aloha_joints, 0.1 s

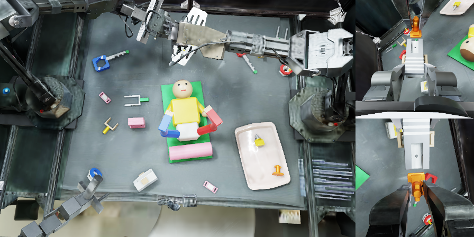R joints -8 28 -28 -30 95 16, 162 -12 200, 50 -14 -86, 78 -37 51, 12. L joints 46 6 29 -83 43 -33, 214 47 165, -9 -87 -48, -79 36 -50, 31. Camera -292 25 909, 28 0 -96, 5 -100 1
[0.803, 0.096, 0.510, -1.455, 0.749, -0.574, 0.44, -0.139, 0.483, -0.494, -0.531, 1.654, 0.283, 0.17]

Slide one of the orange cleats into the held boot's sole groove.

[0.803, 0.096, 0.510, -1.455, 0.749, -0.574, 0.00, -0.144, 0.484, -0.498, -0.533, 1.655, 0.284, 0.00]
